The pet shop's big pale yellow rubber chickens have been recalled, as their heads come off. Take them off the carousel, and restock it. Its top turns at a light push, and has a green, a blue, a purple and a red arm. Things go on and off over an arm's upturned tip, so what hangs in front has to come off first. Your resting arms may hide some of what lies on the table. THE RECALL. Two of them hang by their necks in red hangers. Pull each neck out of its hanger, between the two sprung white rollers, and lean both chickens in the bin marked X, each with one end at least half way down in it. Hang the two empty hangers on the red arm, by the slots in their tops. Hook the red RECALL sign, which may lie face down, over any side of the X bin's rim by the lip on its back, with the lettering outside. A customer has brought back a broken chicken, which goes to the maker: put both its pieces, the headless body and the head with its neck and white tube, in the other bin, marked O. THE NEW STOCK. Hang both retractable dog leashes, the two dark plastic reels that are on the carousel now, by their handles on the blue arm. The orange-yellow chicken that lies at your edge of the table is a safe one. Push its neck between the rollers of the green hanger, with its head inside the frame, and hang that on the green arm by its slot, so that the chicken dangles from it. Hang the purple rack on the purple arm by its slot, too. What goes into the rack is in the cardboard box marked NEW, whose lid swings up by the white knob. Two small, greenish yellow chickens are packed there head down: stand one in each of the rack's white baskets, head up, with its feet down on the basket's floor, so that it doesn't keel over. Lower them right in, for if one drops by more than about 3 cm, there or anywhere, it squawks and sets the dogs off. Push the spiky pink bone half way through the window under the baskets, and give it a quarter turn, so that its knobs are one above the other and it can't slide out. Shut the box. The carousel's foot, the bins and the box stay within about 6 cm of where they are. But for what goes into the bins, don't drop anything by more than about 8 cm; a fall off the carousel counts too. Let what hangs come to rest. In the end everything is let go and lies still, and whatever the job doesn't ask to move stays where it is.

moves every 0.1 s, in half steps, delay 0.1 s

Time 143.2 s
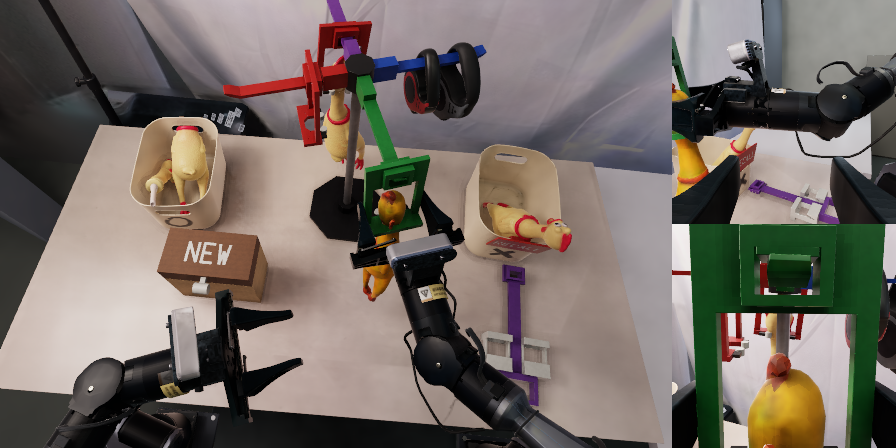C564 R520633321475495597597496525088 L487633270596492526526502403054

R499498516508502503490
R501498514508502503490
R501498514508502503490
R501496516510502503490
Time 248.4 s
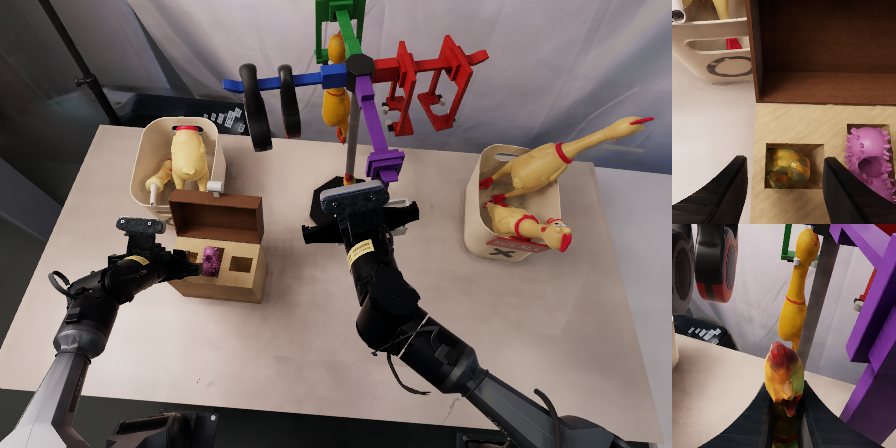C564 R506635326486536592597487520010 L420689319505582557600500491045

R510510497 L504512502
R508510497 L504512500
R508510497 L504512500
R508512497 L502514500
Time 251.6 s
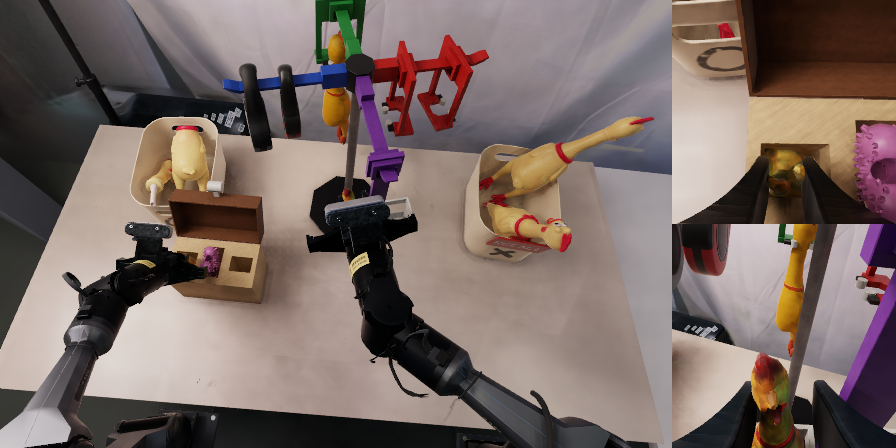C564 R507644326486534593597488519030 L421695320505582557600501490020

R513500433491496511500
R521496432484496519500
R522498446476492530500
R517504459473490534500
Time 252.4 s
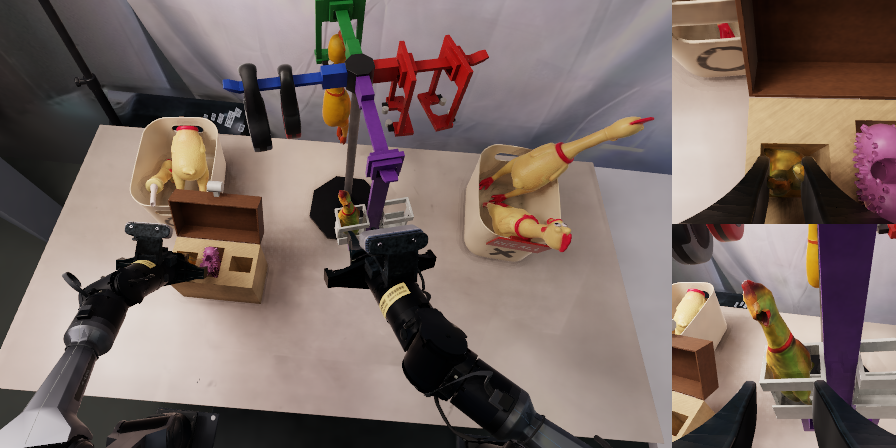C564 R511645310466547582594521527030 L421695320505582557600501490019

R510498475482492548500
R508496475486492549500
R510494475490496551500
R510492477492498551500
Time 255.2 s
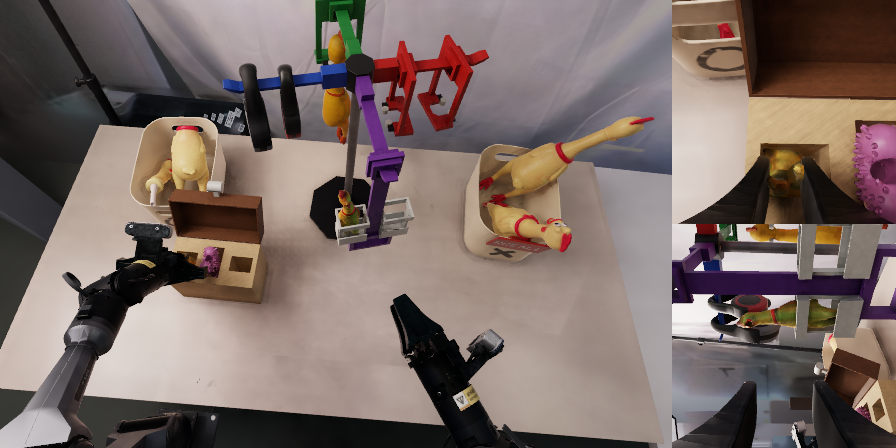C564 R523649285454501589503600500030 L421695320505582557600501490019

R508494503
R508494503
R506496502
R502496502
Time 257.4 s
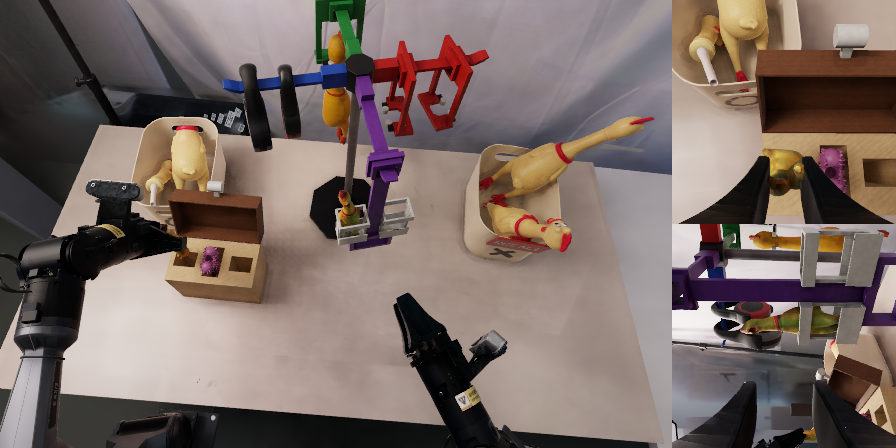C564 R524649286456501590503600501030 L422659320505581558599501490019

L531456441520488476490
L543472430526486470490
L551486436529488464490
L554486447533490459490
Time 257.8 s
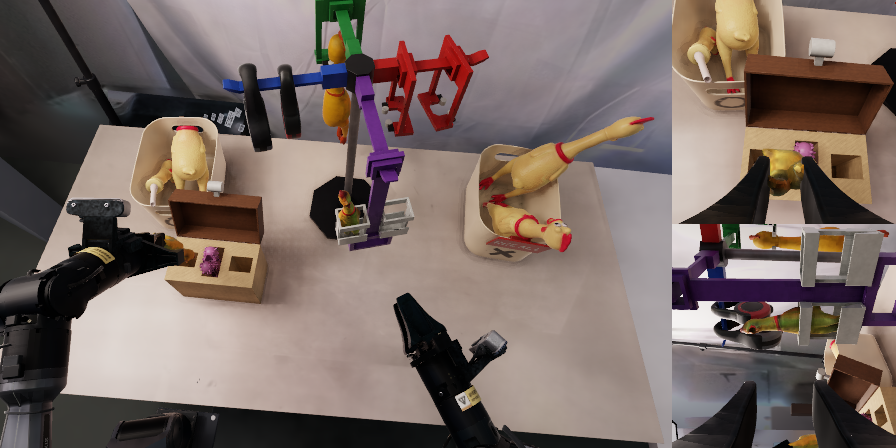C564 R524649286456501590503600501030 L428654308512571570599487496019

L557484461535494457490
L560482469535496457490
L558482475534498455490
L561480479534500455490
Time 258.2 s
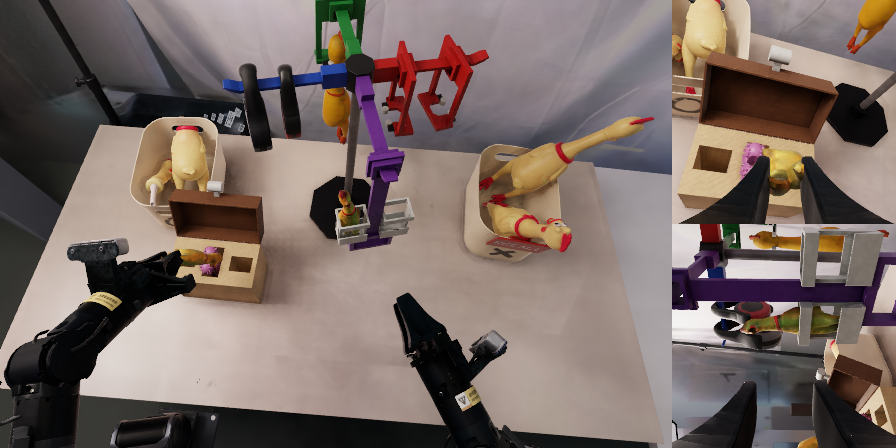C564 R524649286456501590503600501030 L436654303523555580595468495019

L561480481530502453490
L561480483528506454490
L563478481524508452490
L563480481518510452490
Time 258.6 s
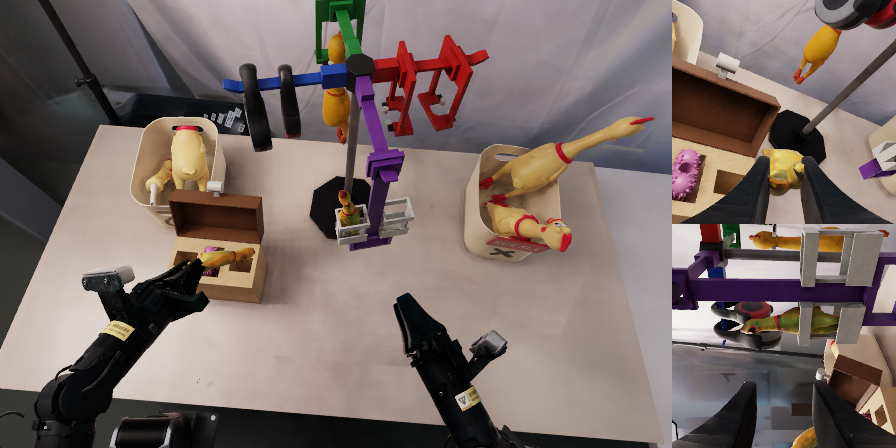C564 R524649286456501590503600501030 L447652300537534586583447485019

L564480479510510451490
L566482477504512450490
L568484474496512448490
L568486474490512449490
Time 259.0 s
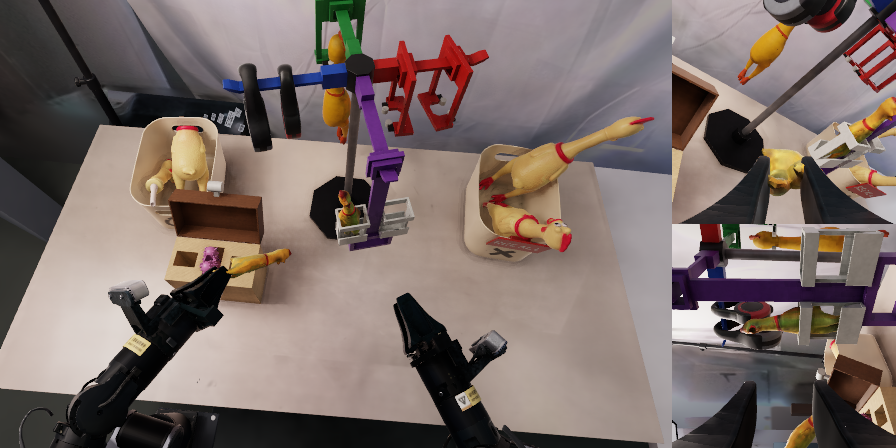C564 R524649286456501590503600501030 L459651296551520583565428477019

L570486476484512451490
L572488478478512452490
L569492486477510458490
L564494493475508464490
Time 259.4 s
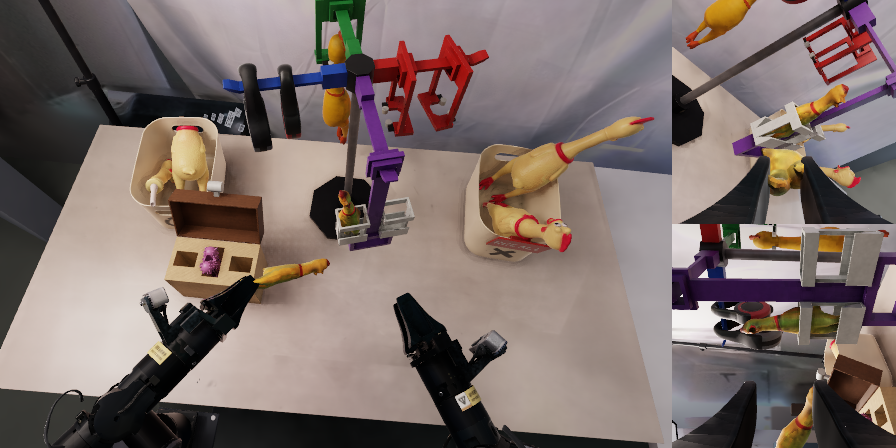C564 R524649286456501590503600501030 L471649292562513577542411481019

L562492499479508468490
L564488501483510469490
L569484504485512467490
L567482509487514465490
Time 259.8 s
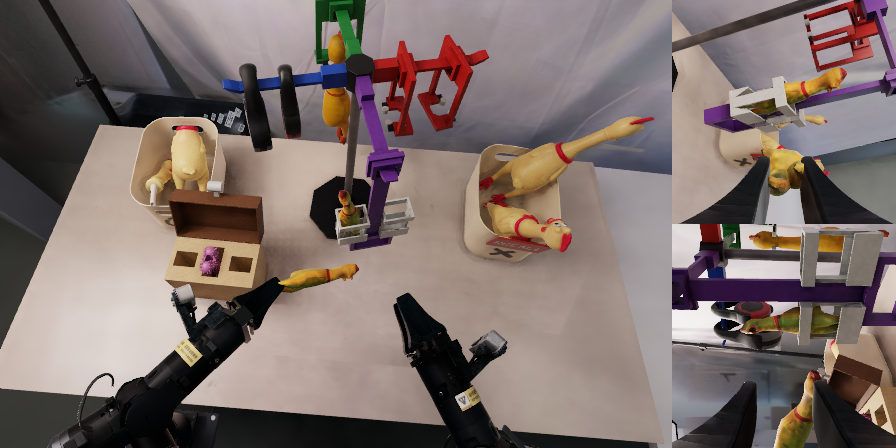C564 R524649286456501590503600501030 L480650292568512573526404491018

L549482506494510474490
L545482506496510476490
L539482509496508480490
L539480509496508480490
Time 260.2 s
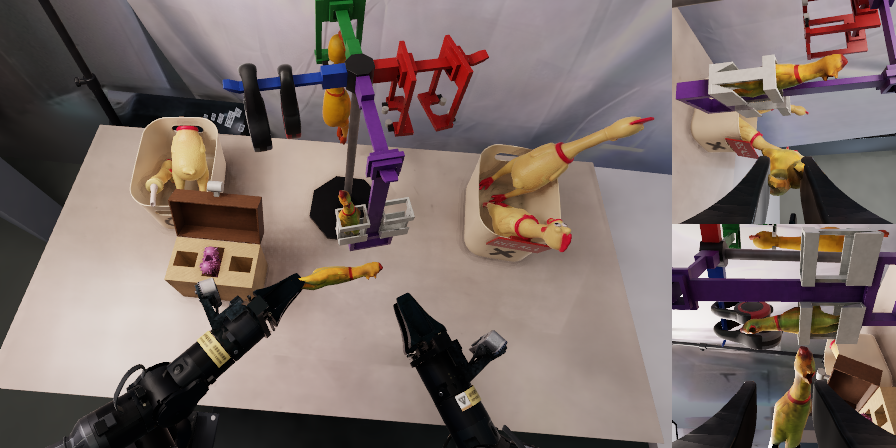C564 R524649286456501590503600501030 L488650293572507569514401496018

L535482507497506482490
L529486508499506486490
L525482508499504486490
L525482506499504488490
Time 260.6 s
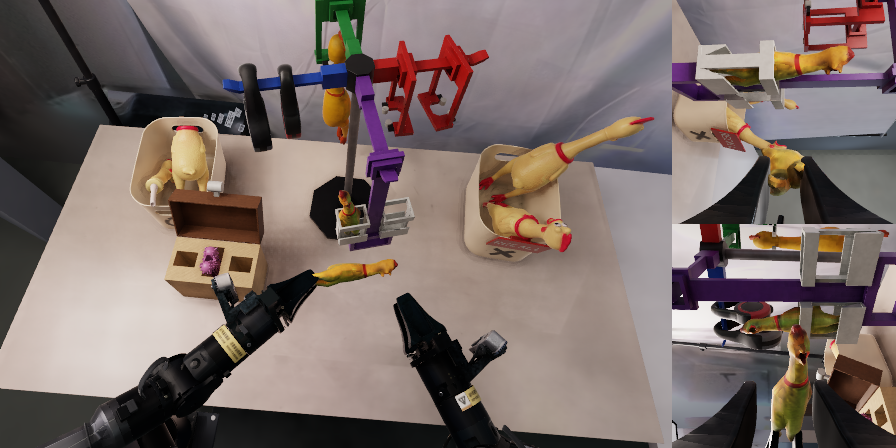C564 R524649286456501590503600501031 L493650294575505566507400500018

L523484506501504488490
L523484506501504488490
L518486503501504490490
L512486501502504494490
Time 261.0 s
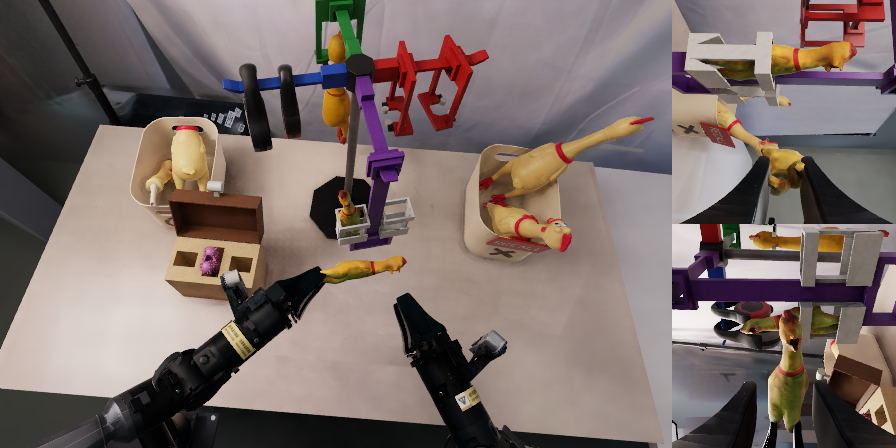C564 R524649286456501590503600501031 L495650296575503566502400502018

L508486499
L506486500
L504486502
L504486502
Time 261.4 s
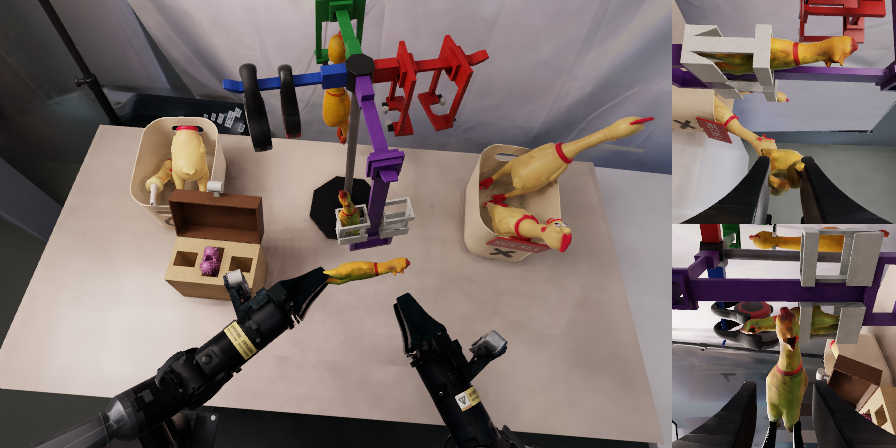C564 R524649286456501590503600501031 L496649295577502564501400502018

L504490502
L502494502
hold
hold
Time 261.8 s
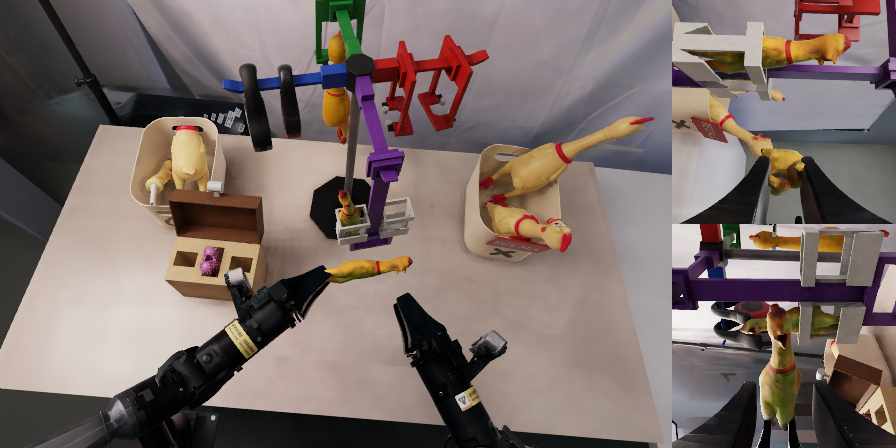C564 R524649286456501590503600501031 L497648295577501564500400501018

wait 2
R493498519500496500510
R487496537500494500510
R480496550500490498505
R474500548498488496500
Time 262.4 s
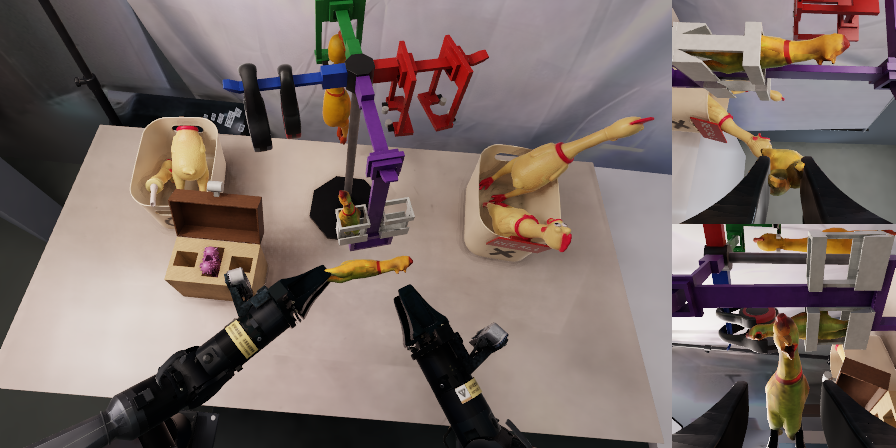C564 R524647290455499589501600502040 L497648295577501564500400501018

R477504536498490496500
R480506530498492496500
R484508527
R486506527
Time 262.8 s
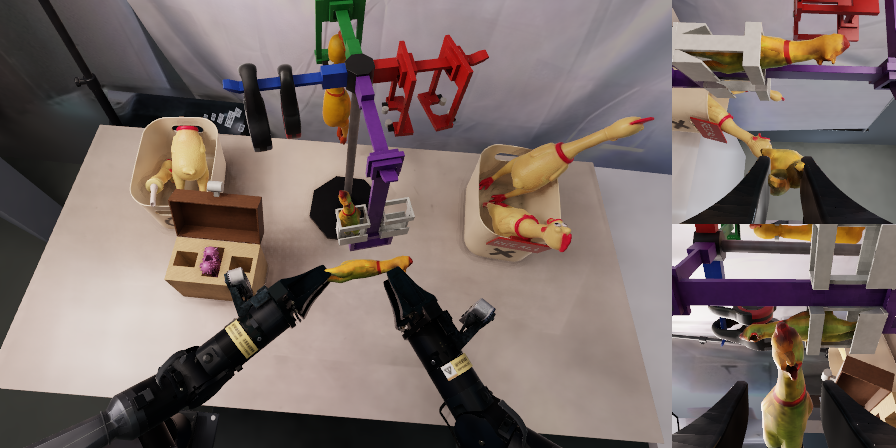C564 R520647296451500587503600501040 L497648295577501564500400501018

R489506519
R491506517
R493506517
R493506519
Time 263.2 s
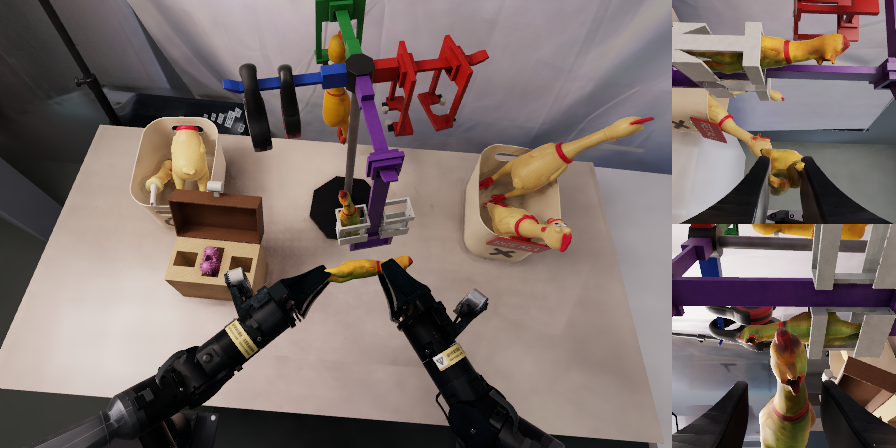C564 R519647298451500587503600501040 L497648295577501564500400501018

R493506519
R493506519
R495506514
R499508510
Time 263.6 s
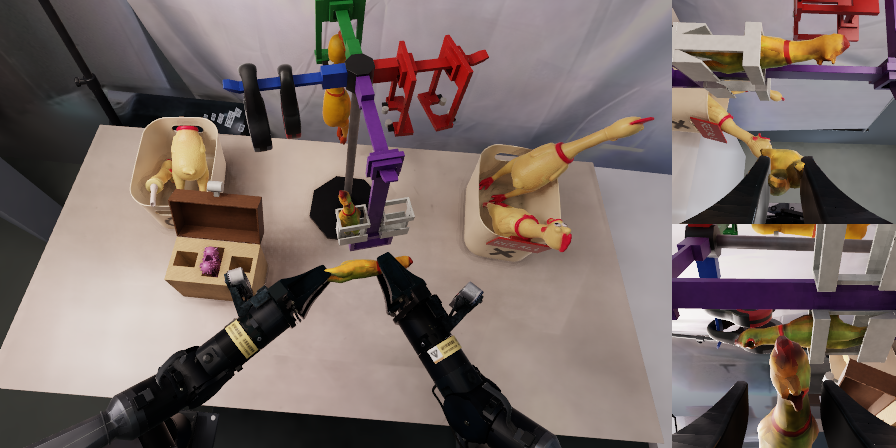C564 R517647301451500587503600501040 L497648295577501564500400501018

R500508506
R502506504
R502506504
R502506504
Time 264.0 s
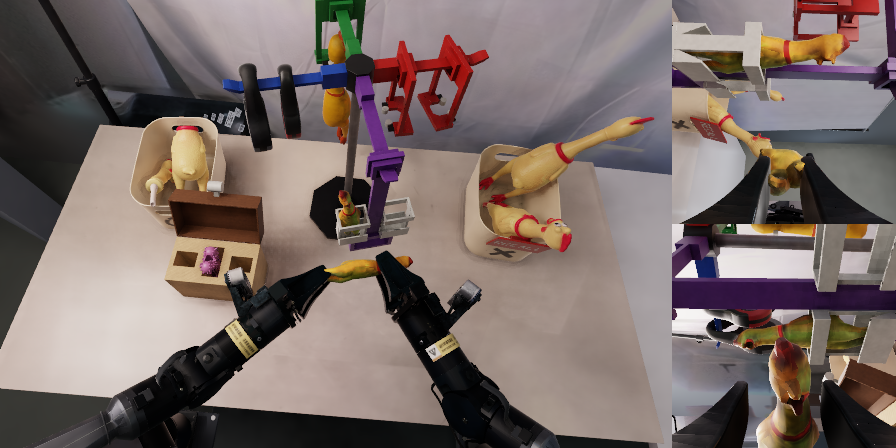C564 R517647301451501587503600501040 L497648295577501564500400501018

R502506504
R500504504
hold
hold
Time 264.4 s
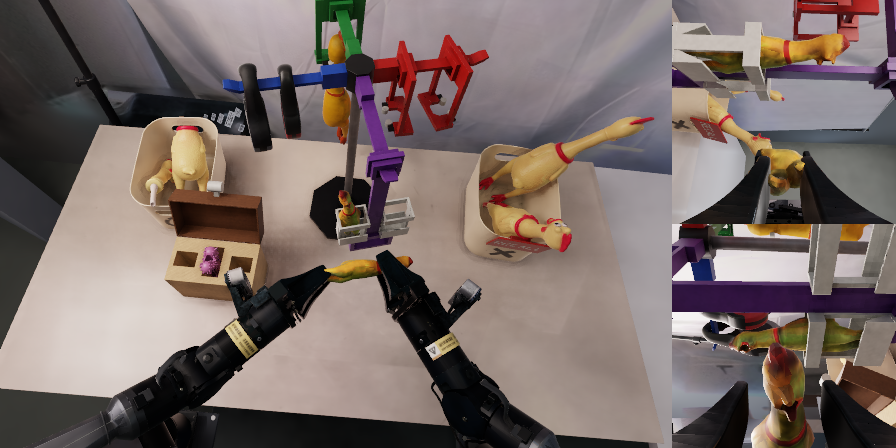C564 R517648302451502587504600500040 L497648295577501564500400501018

hold
hold
R500500500500500500460
R500500500500500500460
R500500500500500500475
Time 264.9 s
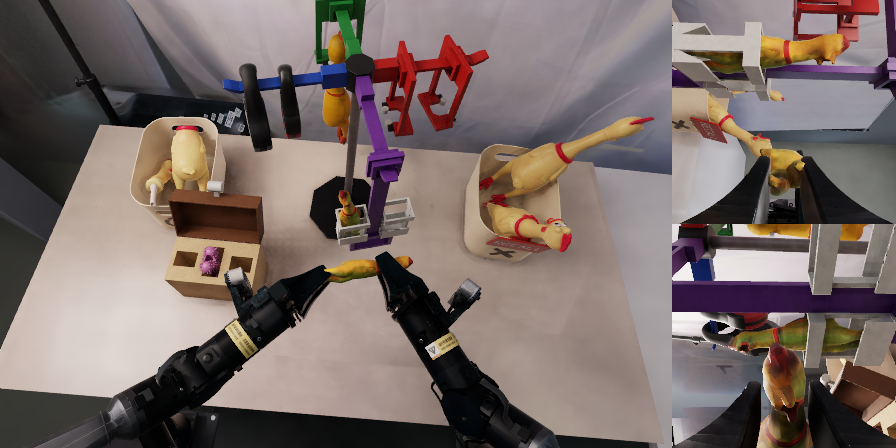C564 R517648302451502587504600500011 L497648295577500564500400501018

R500500500500500500490
R500500498500500500490
R500500500500500500490
R500500500
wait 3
L500502500500500500528
L500502500500500500528
L500502500500500500522
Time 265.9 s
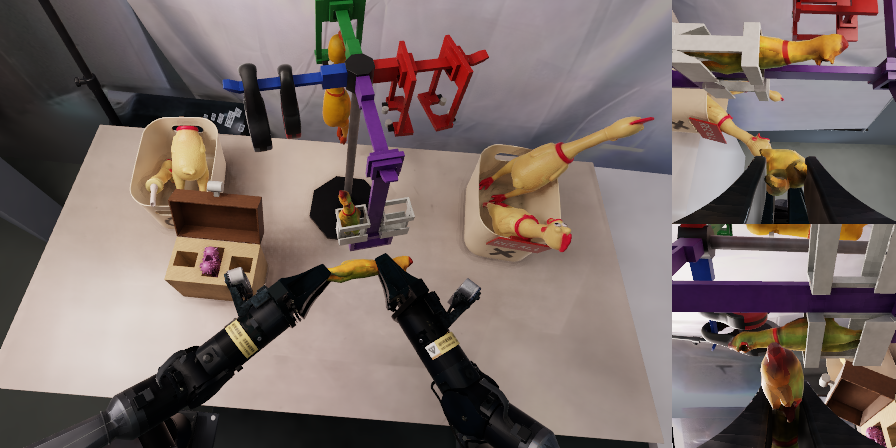C564 R517648302451502587504600500011 L497648295577500564500400500043

hold
hold
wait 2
L475502490
L450504478
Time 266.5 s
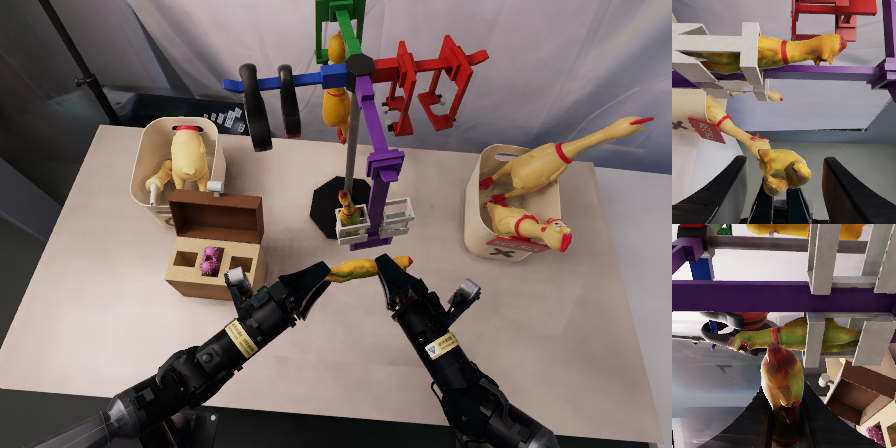C564 R517648302451502587504600500011 L496648295577500564500400500045

R502494502504498494490 L430512482503494514500
R504488506505496488490 L425522488506490526500
R507480511508494479490 L434530503509486537500
R507470513512492473490 L445536514510484543500
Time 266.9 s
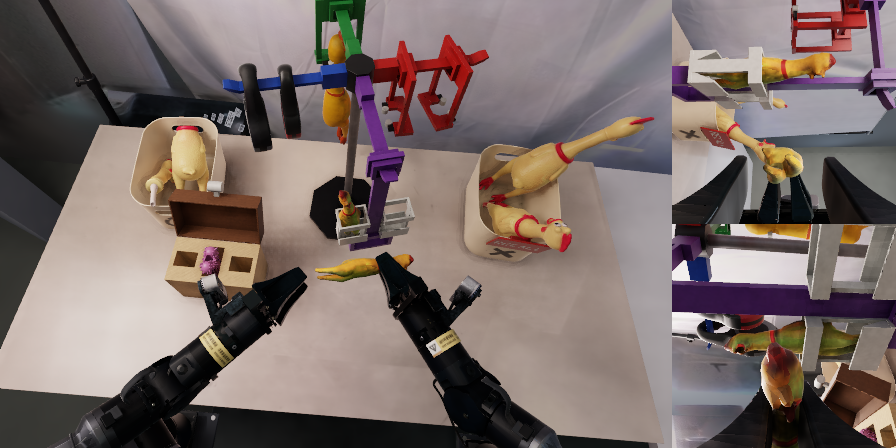C564 R518648303450504586510599501011 L485649294573504568509400496045

R509464515515492467490 L451538520510484547500
R509464515515492463490 L454536522510484549500
R509464515515494461490 L454530524508486548500
R509466513515494459490 L454526522506486548500
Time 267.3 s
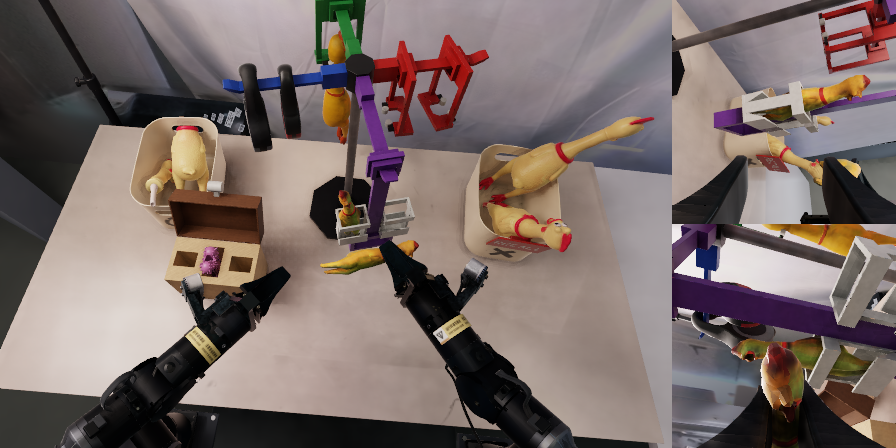C564 R520644306447508585530595509011 L477656297564519574536407492045

R509468513515496459490 L454524522502488546500
R511468513515498457490 L453526520502490546500
R513468513515500457490 L455526520498490546500
R513470515515500457490 L455528520496492548500
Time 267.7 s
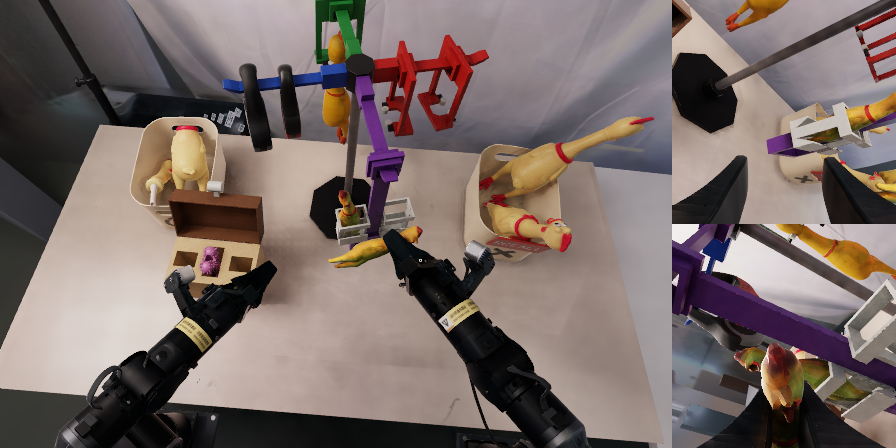C564 R521640309448515584551585516011 L470660301554532578558419493045

R513470515512500455490 L453530520494492551500
R511470517512500453490 L451532520492492549500
R511472517512498451490 L450534522488494549500
R512476519510498449490 L450534522484496549500
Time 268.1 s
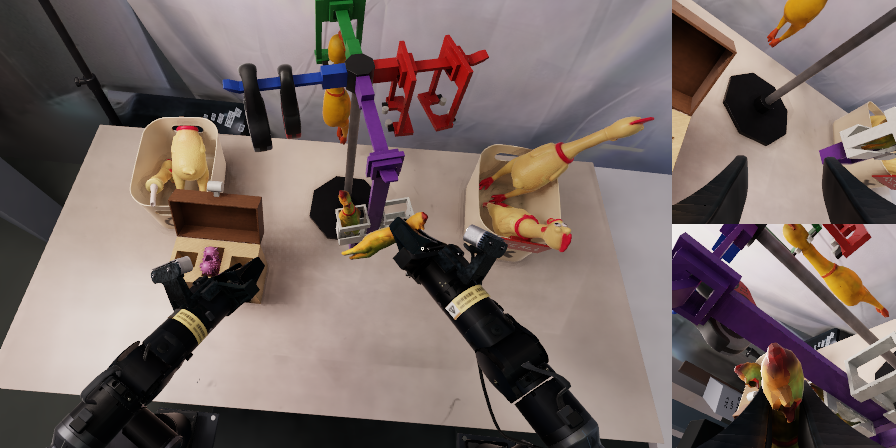C564 R524634312452521585570568522011 L462664305540547579578438497045

R512478519510498449490 L451534520482500548500
R512478519510500449490 L453534518478502546500
R512478519510502449490 L453536516475504544500
R514476519510504449490 L455534516473506542500
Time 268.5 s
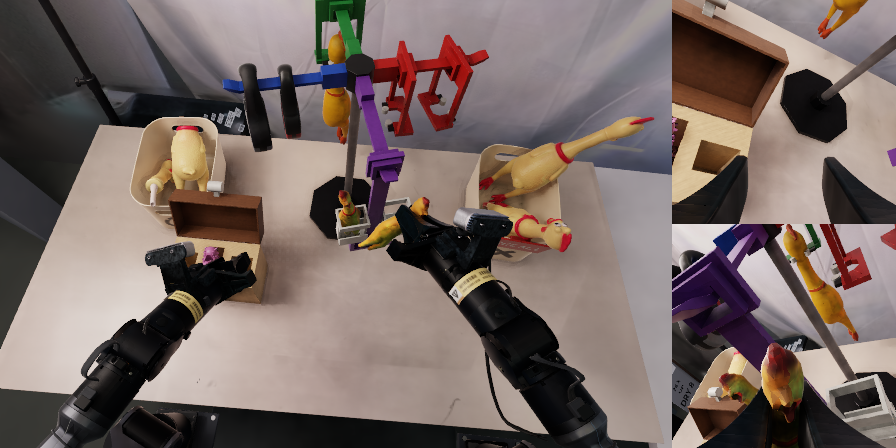C564 R527630316459529587586544525011 L454669309526563573592461501045

R511476517508504451490 L455534514469508539500
R507476515508506453490 L455534514467510537500
R507476515508508453490 L455534512465512535500
R509476517508508453490 L455534510463512533500
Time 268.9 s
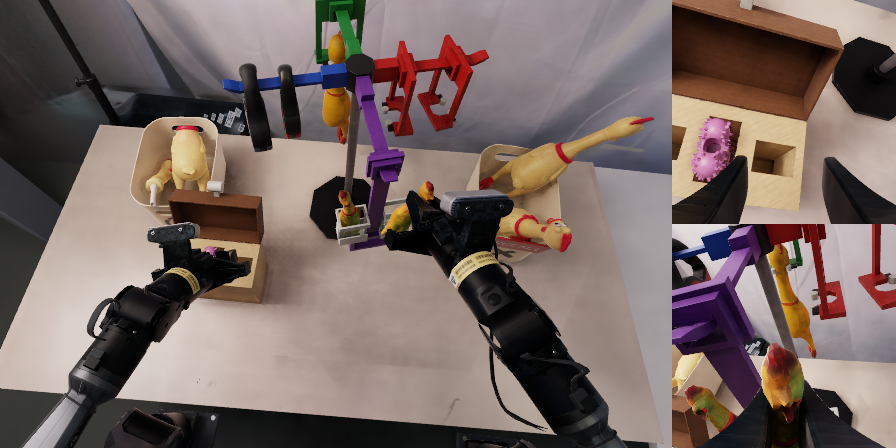C564 R529626319471534589596518524011 L446674313513579560599483501045

R506478528507508461490 L457532510462514527500
R501484534506508471490 L462528507466512523500
R495490533504504480490 L472522502471512516500
R492496527503502488490 L482514497479508510500
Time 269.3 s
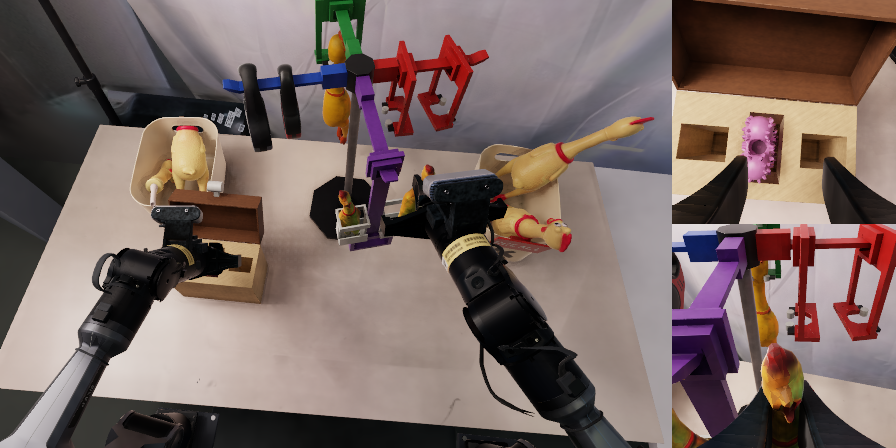C564 R531623325482536592598499519011 L439679315504589545600498495045

R490496523502500494490 L488508497484504505500
R489496519 L492506495488502501500
R489496517 L494504495488502501500
R493498517 L496504494490502501500
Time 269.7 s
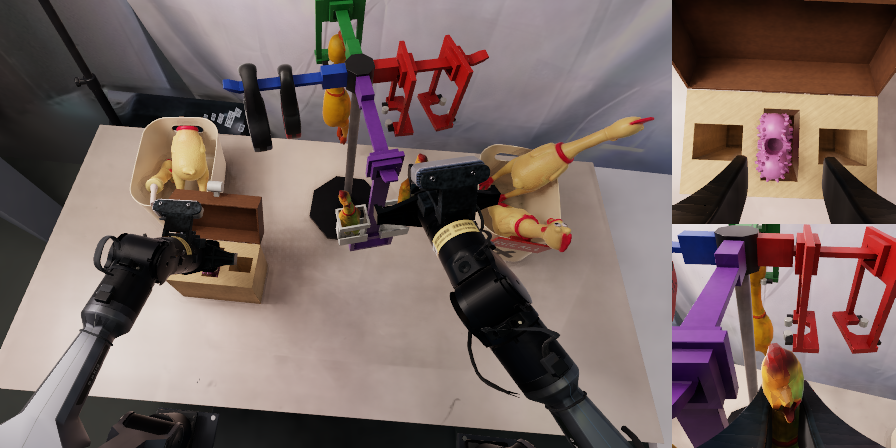C564 R529623328483536592598496519011 L437680316502592539600501492045

R495498516 L498504494490502501500
R493498517 L498504494490502501500
R493496511 L498504494492500499500
R492496505 L500502494494500498500
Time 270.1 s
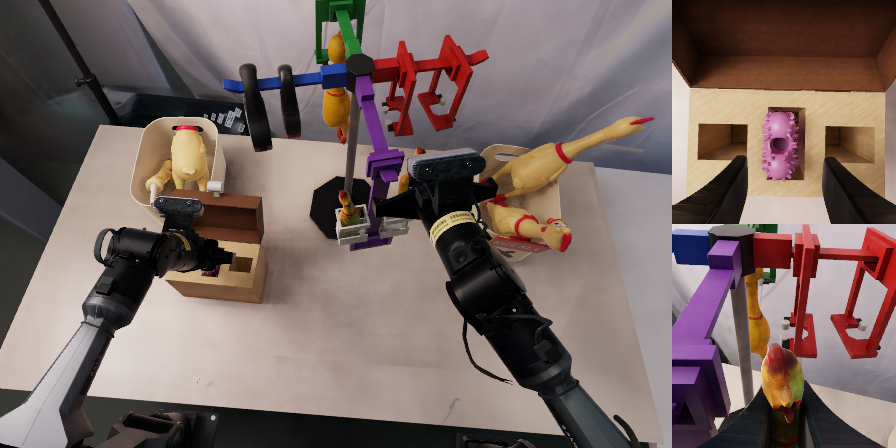C564 R529623331484536592598495519011 L436680316501593536600502490045

R492494501 L501500492
R492494501 L503500492
R492494501 L503500492
R492494501 L504498494
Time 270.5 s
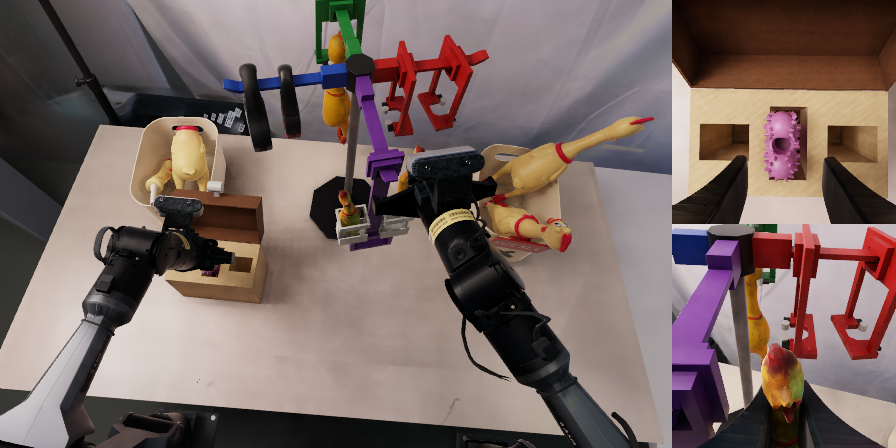C564 R529623331484536592598495519011 L436681316501593536599502490045

R494494498 L502498494
R496496498 L502498496
hold
hold
